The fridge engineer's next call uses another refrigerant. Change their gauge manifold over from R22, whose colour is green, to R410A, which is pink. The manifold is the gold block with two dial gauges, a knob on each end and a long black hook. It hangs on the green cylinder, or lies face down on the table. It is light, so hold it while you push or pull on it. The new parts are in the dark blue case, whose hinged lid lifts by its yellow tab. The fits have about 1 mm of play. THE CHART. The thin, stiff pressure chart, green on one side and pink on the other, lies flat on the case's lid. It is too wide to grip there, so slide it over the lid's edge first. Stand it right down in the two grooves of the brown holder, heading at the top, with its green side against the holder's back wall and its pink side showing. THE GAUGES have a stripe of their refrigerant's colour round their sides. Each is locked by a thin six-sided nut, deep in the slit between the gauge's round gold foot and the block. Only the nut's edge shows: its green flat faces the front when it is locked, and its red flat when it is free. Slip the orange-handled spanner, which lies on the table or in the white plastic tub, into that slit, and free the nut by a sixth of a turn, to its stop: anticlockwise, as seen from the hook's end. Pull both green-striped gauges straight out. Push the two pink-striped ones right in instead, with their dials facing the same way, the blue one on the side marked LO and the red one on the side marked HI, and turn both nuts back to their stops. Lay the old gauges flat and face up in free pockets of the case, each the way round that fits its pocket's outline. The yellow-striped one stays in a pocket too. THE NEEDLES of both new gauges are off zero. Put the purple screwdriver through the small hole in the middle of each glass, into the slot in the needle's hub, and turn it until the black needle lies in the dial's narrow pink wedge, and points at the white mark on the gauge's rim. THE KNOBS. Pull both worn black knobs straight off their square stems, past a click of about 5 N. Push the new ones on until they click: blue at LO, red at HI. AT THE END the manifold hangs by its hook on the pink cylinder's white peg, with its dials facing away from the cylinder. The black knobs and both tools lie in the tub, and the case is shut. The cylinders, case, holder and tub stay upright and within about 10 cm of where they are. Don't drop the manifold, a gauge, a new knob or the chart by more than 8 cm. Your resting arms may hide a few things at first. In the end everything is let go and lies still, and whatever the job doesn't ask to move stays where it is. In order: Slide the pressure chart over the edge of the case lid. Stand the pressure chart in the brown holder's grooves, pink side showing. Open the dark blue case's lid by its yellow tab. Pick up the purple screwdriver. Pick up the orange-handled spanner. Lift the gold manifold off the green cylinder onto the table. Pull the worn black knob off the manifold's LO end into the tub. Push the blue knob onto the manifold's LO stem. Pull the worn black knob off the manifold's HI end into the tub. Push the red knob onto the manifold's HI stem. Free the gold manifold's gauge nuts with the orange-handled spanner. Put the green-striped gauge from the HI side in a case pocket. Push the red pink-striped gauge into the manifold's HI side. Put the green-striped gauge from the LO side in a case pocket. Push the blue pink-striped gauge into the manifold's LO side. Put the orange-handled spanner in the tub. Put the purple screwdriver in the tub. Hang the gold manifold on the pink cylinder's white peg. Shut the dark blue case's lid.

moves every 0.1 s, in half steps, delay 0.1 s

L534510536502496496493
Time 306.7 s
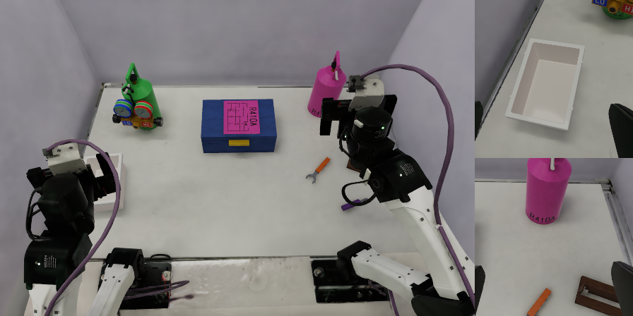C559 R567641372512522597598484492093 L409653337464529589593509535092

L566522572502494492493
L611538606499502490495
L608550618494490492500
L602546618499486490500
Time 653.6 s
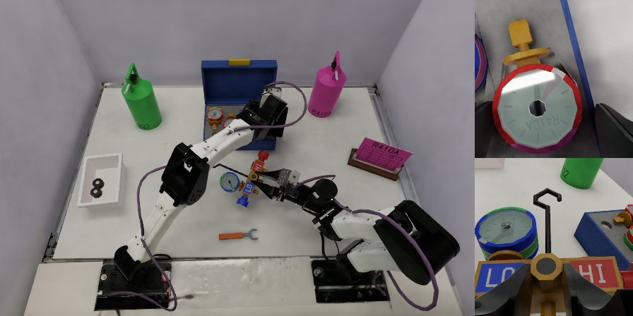C559 R511693354409493540540469586022 L525714418518565574597500477071

L498494508
L498494506
L496496506
L498494506500500500460
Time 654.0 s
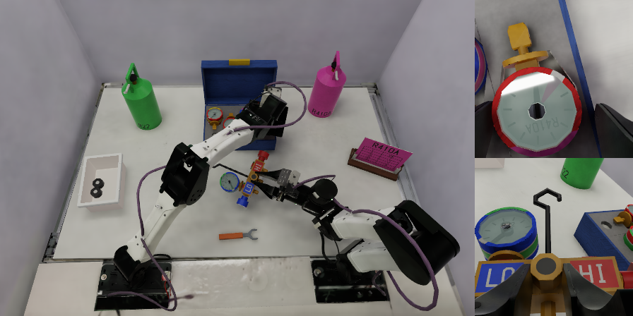C559 R511693354409493540540469586022 L525714419518565574597500476071

L498496502500500500460
L500496500500500500460
L506496496500500500460
L506496496500500500460
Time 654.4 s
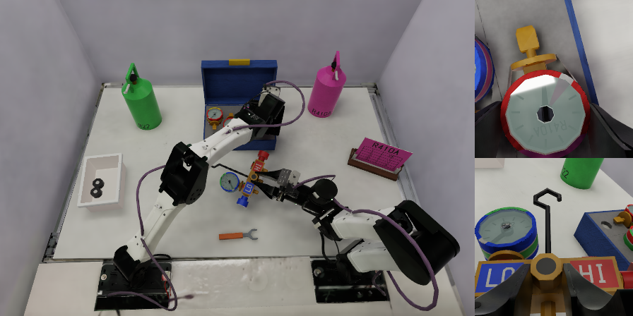C559 R511693354409493540540469586022 L524714420518565574597500476058

L504496496500500500460
L504496498
L502496498
L502496500
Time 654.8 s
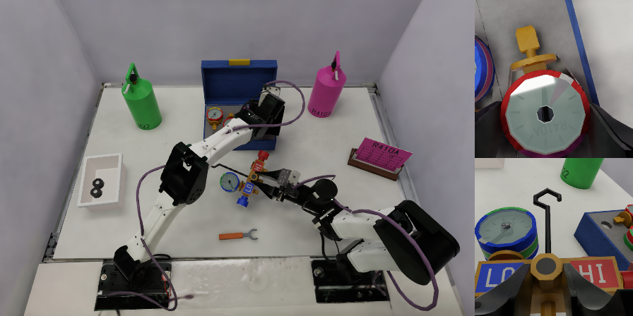C559 R511693354409493540540469586022 L524714419518565574597500476058

hold
hold
hold
hold
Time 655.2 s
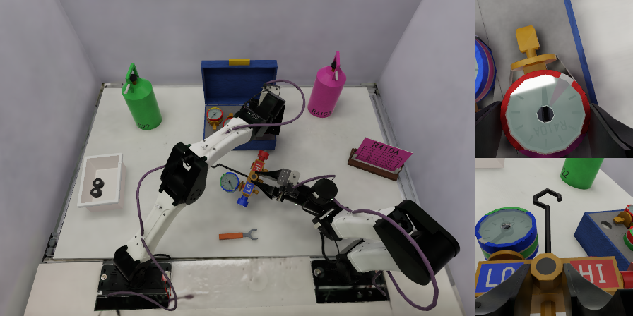C559 R511693354409493540540469586022 L524713420518565574597500476058

hold
L498494498498500502490
L494484496
L493466490496500504490
L489456483494500506490
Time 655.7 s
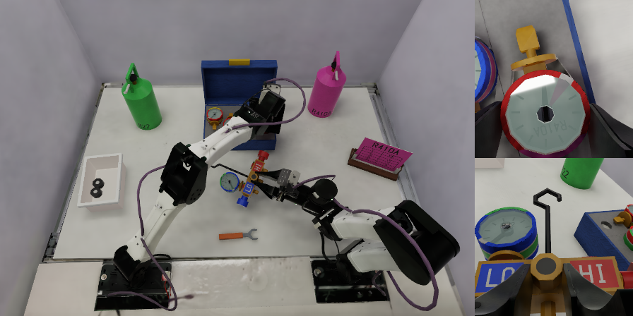C559 R511693354409493540540469586022 L524711419518565574597500476058

L487440475491508510490
L488434469491514514490
L475460451487534525490
L465486436482552539490
